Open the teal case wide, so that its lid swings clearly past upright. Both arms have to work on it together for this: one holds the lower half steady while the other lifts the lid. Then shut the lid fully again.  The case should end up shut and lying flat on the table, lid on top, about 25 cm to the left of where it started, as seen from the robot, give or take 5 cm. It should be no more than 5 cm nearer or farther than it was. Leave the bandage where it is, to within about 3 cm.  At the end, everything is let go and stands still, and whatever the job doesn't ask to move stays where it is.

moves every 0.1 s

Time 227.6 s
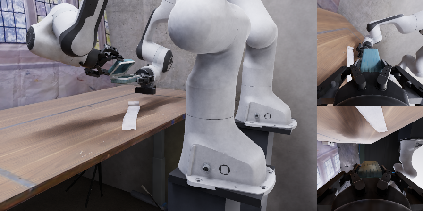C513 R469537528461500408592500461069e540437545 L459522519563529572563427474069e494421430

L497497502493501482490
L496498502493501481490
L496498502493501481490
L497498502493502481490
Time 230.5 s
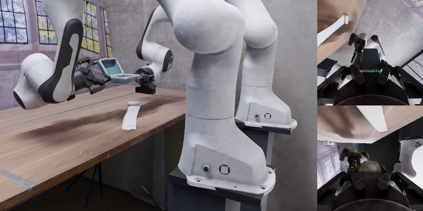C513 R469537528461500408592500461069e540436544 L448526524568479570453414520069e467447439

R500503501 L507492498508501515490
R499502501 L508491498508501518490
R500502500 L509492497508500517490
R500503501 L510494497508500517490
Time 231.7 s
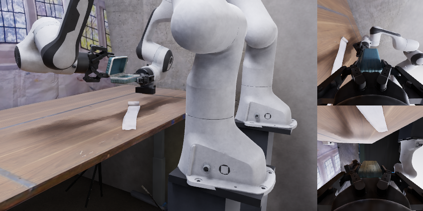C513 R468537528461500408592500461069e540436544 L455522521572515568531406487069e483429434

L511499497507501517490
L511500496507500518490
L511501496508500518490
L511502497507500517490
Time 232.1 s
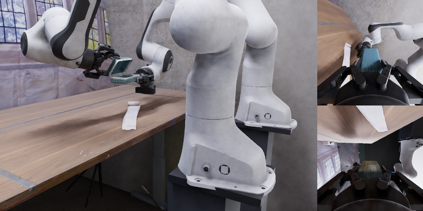C513 R468537528461500408592500461069e540436544 L457522520566526570556420477069e490423431

L510503497507500517490
L510503498508500518490
L509503498508500518490
L509504498507500517490
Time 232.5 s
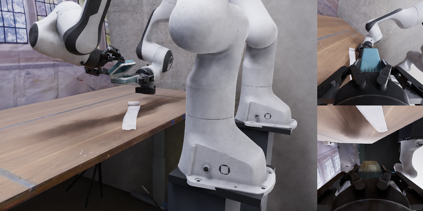C513 R468537528461500408592500461069e540437544 L460523519559533573572438470069e497419428

L508504498507500518490
L508505498508500518490
L508505498508500518490
L507505498508500517490
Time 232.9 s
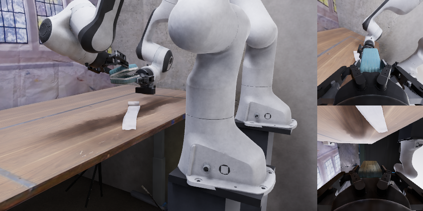C513 R468538528461500408592500461069e540437545 L462525518548540578587467463069e504415425

L506505498508500517490
L504503499505500510490
L504503499505500511490
L504505499506500516490
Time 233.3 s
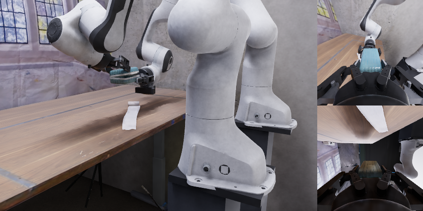C513 R468537528460500408592500460069e540437545 L463527517540542581591488461069e507414423

R502500499 L505504499504499511490
L503503499503499506490
L500502501503500507490
L501502500502500505490
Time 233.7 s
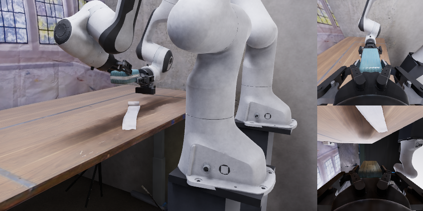C513 R468538528461500408592500461069e539437545 L464528517536542583592500461069e509413422

hold
hold
hold
R500499500500500500516
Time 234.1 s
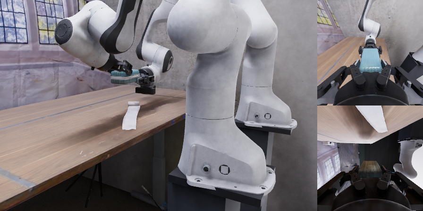C513 R469538528461500408592500461069e539437545 L464528517535542584592500461069e510413422

R500499500500500500516 L500500501500500499490
R500500500500500500516
R500499499500500501510
R504497508 L496502490
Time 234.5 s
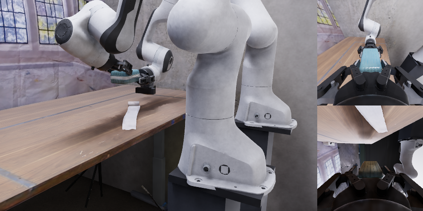C513 R469538528461500408592500461085e540437545 L464528517535542583592500461069e509413421

R508495517 L491504479
R512494526 L488511473500494499490
R513493527 L489517476500489499490
R511494525 L495526486500486500490
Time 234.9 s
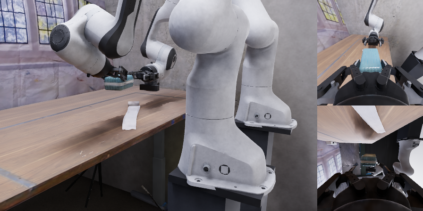C513 R473535538460500408592500460085e542437549 L459534507526543586596499471069e508413421

R511494525 L494529491500484500490
R511495525 L494532495500483500490
R511496524 L497533498500484501490
R508497518 L498532501501484501490
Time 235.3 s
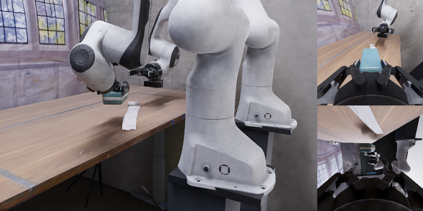C513 R477533548460500408592500460085e544437552 L458545504508543590600500491069e504415424

R506498513 L498533501501484500490
R503499505 L499520501500490500490
R501500502 L499516501500496500490
L497514501501497500490
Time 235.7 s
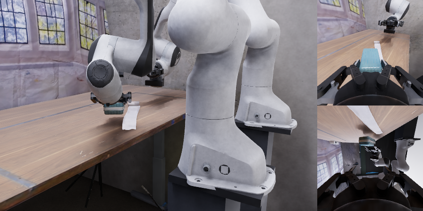C513 R478532551460500408592500460085e544438553 L457556504494543590600500507069e498418429

L498521500500497500490
L499514501
L498508502
L499508501
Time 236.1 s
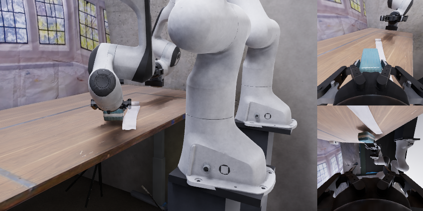C513 R478532551461500408592500461085e544438553 L457561504493543590600500508069e494422433

L500511500
L498509501
L497506501
L499507500
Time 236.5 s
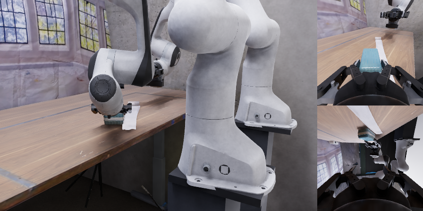C513 R478532551461500408592500461085e544438553 L457565505493543590600500508069e491424435

L499508500
L499505500
L498503500501499500516
L499503499500499500516
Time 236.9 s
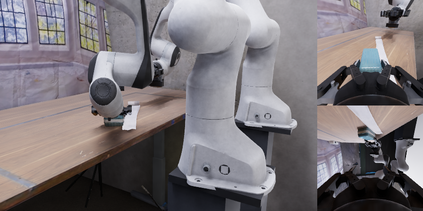C513 R478532551461500408592500461085e544438553 L457566505492543590600500508072e489425435

L499503499500499500516
L499501500500499500510
hold
hold
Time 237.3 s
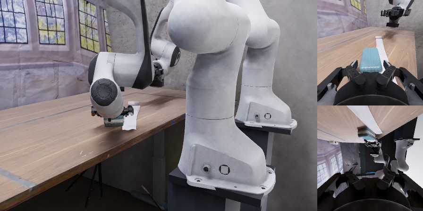C513 R478532551461500408592500461085e544438553 L457567505492543590600500509085e490425435

hold
L501492493
L502483487
L502469476
L502462471
